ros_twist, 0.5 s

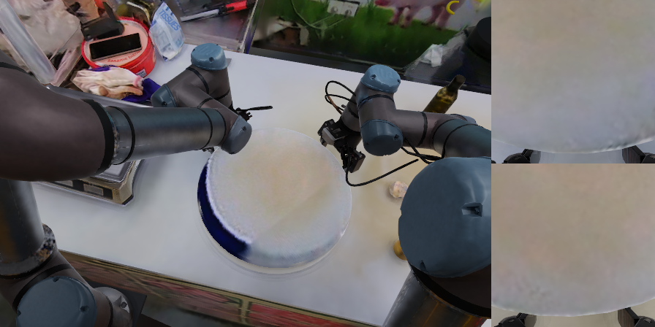R 539 -124 22, -10 11 -99, 73 68 0, 88. L 515 182 27, -10 -12 -99, -76 65 0, 87. Camera 2 22 851, 49 10 -86, 22 -98 2

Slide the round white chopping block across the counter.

right_twist: {linear: {x: -0.058, y: 0.002, z: 0.000}, angular: {x: 0.00, y: 0.00, z: 0.00}}
right_gripper: {position: 0.088}
left_twist: {linear: {x: -0.063, y: 0.002, z: 0.001}, angular: {x: 0.00, y: 0.00, z: 0.00}}
left_gripper: {position: 0.088}
